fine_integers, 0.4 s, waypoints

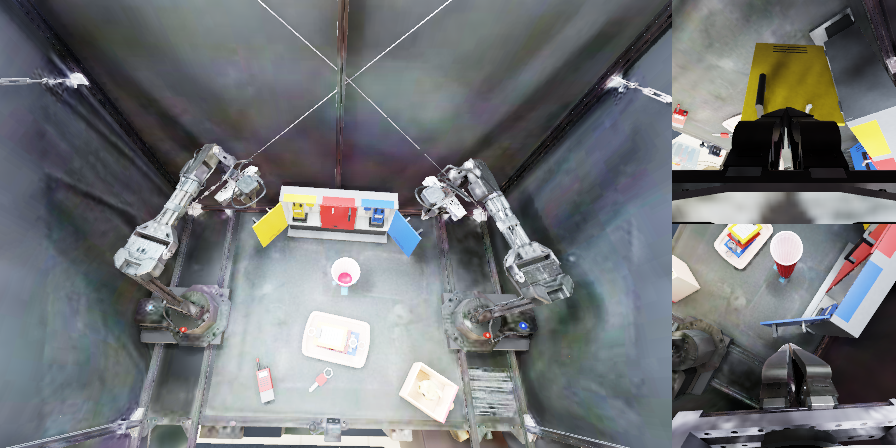R 278 -274 276, -24 37 -90, 85 53 0, 0. L 309 276 275, -28 -36 -89, 79 -62 0, 0. Camera -177 9 1139, 44 0 -90, 2 -100 1
27769,-27353,27590,-13214,-23853,-3017,0,30886,27576,27546,25824,12533,-6212,0

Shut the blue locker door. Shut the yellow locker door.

27938,-26989,27594,-13117,-23747,-3132,0,30848,27529,27517,25833,12507,-6211,0
